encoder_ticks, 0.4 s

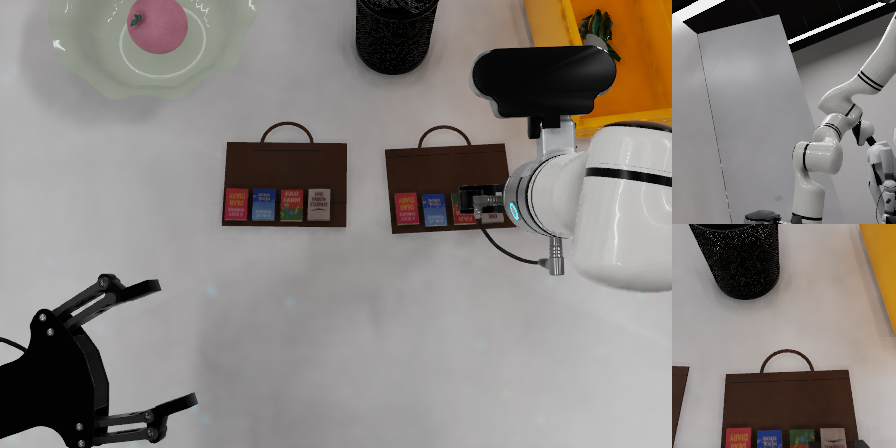R joints 53 91 -156 -78 -139 -51 257, 416 -159 42, 38 3 -92, 3 -100 -3, 29. L joints -18 -95 -13 -31 158 106 -8, 231 106 259, 23 -94 26, -92 -30 -26, 61. Camera 99 0 785, 37 -1 -93, -3 -100 0
2653,3083,271,1159,471,1472,4975,29,1840,967,1900,1697,3850,3253,1952,61

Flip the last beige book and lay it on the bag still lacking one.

2586,2956,323,883,428,1335,5039,62,1840,967,1900,1697,3850,3253,1952,62
